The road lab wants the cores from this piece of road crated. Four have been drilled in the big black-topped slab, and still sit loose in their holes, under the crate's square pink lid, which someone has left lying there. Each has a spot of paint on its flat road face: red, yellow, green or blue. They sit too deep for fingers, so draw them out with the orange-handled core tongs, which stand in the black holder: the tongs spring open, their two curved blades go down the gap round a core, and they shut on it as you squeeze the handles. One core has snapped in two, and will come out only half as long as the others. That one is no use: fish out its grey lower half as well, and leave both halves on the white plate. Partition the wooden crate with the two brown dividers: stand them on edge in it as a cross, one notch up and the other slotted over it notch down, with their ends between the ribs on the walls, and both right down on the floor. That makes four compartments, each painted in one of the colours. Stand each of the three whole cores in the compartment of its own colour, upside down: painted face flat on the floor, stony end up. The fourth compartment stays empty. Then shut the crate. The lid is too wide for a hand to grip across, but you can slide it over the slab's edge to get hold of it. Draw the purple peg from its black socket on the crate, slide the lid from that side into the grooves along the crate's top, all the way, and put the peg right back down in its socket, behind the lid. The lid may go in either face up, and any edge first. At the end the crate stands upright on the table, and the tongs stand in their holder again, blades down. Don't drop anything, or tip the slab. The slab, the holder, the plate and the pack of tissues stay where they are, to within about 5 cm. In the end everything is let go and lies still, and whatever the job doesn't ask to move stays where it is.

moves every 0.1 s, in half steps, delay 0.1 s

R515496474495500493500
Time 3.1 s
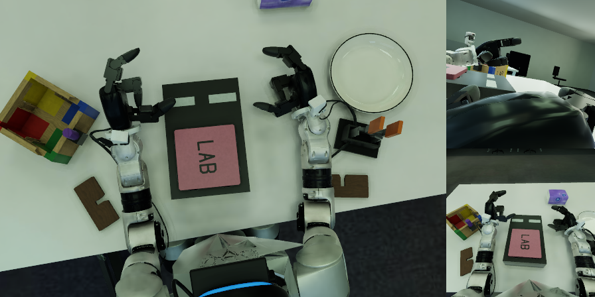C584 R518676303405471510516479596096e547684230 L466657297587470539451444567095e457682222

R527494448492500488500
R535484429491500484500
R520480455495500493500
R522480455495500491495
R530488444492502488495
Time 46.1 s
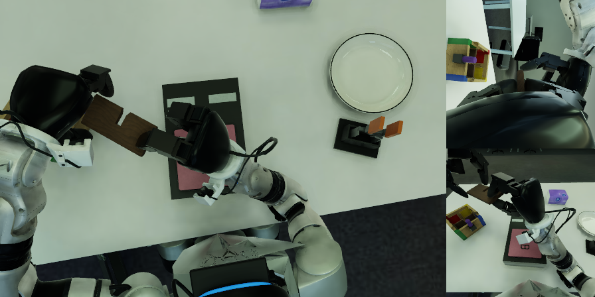C584 R468628264401515506485401497008e531678242 L451628273527596497546490588057e426621213

L490450496510508504500
L491464492517512507500
R515518517490496486496 L502488486523518510500
R529536533480494474496 L511502484531522509500
R539544543473492469496 L522516481532528512496
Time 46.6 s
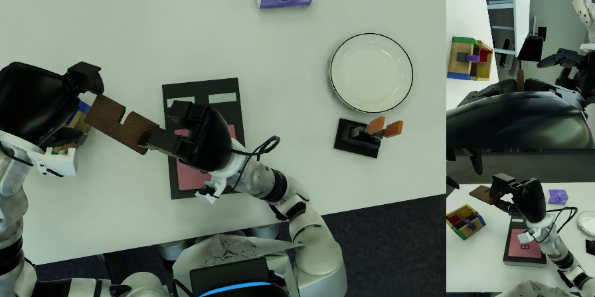C584 R470631267403523505477403501008e533678243 L450622272524597507554481582057e426621211

R541544542471492469496 L528518480534532512500
R544540540469492470496 L530518481534534512500
R542536540467494470496 L528520480534534512500
R539526535466494472496 L526522480534532514494
R537522533466494472496 L524524480532532514494
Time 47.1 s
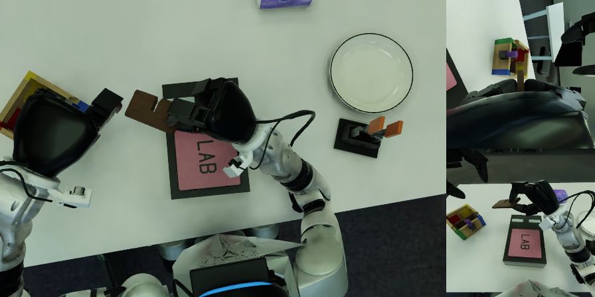C584 R479640275412546493453414519008e542674246 L454626268520594527573467560056e424623202

R534518528464494473496 L524526480532532512492
R532514524464494473496 L523526482532532512494
R527510519462494475496 L522528479532530512493
R524508516462494475496 L522528479530530513495
R520504514462494475496 L522528479530530513494
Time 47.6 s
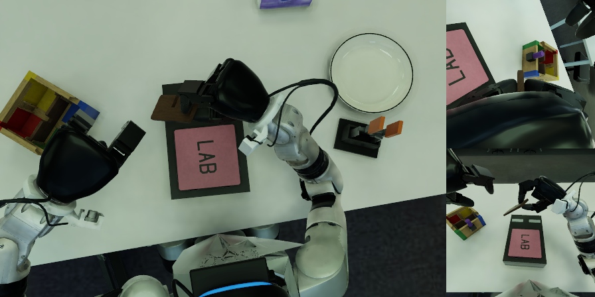C584 R485643279425560474434433536008e546668251 L459631264520586547587462533047e425623195

R518502511462494475496 L522530481530530511500
R513500506462494475496 L520530481530530511500
R510498504460494475496 L518530481530530511500
R504496501460494475496 L518528481530528511500
R502496498459494477496 L518530481530528511500
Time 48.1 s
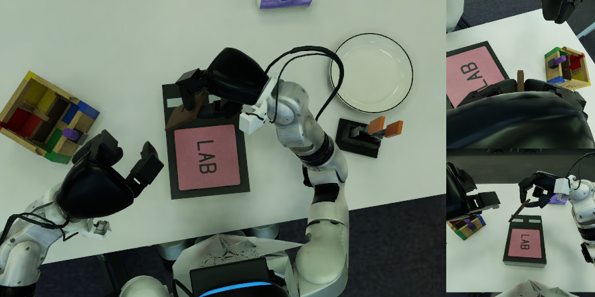C584 R486643279439565455422456544008e545660255 L464635260525576560594465505044e426623192

R499494496459494477496 L518528481531528509500
R497492493459494477496 L518528481531528509500
R492490490459494477496 L518528481533526510500
R488488488457494478496 L518528479532528512500
R484486485459496481496 L518526481530526511500
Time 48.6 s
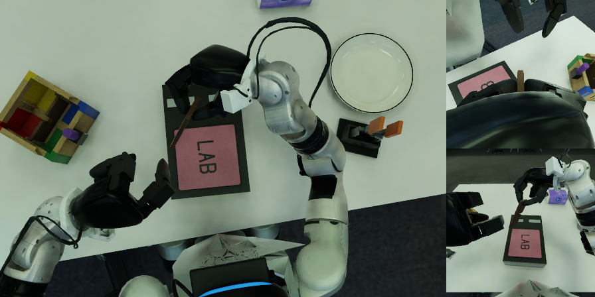C584 R484641276456559432412488546008e540649260 L468641255535560572594477474044e426623192

R484486487464496484496 L517524483527524509500
R488488490472498487496 L515520486521520506500
R489490492477498490496 L508514489510512502500
R491488494481498493496 L503508494
R491488494481498495496 L501506496
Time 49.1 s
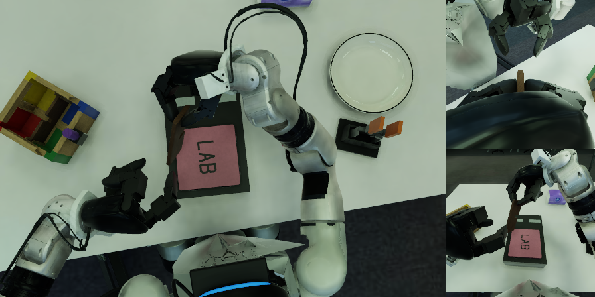C584 R480639273465549420410507543008e534643261 L471644253542550576590486459044e425624193

R493488495483500495496 L501504496
R493488493483500495496 L501504496
R495486495487500496496 L500504498
R498488498492500499496 L500504498
R500492502
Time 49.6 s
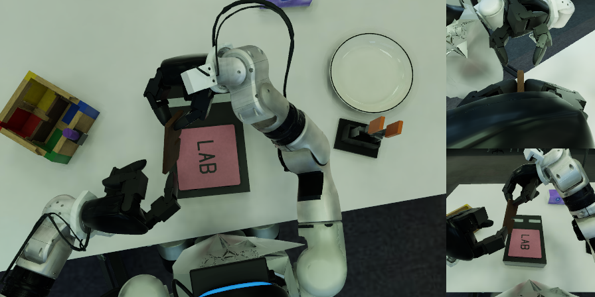C584 R478638271469543415410515541008e531640261 L471644253542551575590486459044e425624193

R502492502
R502492502
R502492502
R502492500
R502492502
